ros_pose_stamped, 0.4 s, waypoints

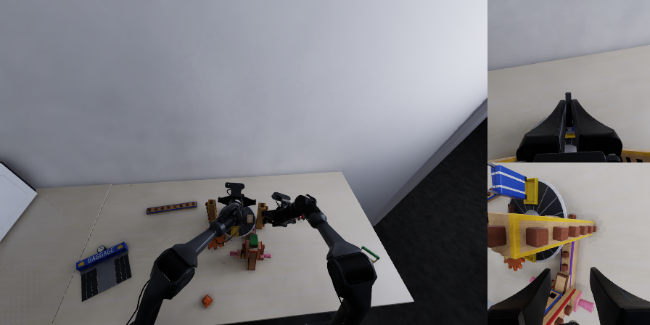R 390 -139 143, 15 48 -87, 2 -88 -48, 45. L 514 -6 172, 80 -11 -59, -12 -99 2, 7. Camera -40 7 971, 69 -4 -72, -3 -100 2
right_pose: {position: {x: 0.3903, y: -0.1391, z: 0.1433}, orientation: {x: -0.966, y: 0.011, z: -0.074, w: 0.247}}
right_gripper: {position: 0.0448}
left_pose: {position: {x: 0.5137, y: -0.0059, z: 0.1718}, orientation: {x: 0.892, y: -0.047, z: 0.449, w: 0.036}}
left_gripper: {position: 0.0069}

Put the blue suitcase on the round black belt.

right_pose: {position: {x: 0.3889, y: -0.1391, z: 0.1415}, orientation: {x: -0.966, y: 0.014, z: -0.070, w: 0.249}}
left_pose: {position: {x: 0.5135, y: -0.0045, z: 0.1626}, orientation: {x: 0.892, y: -0.045, z: 0.449, w: 0.040}}
left_gripper: {position: 0.0000}
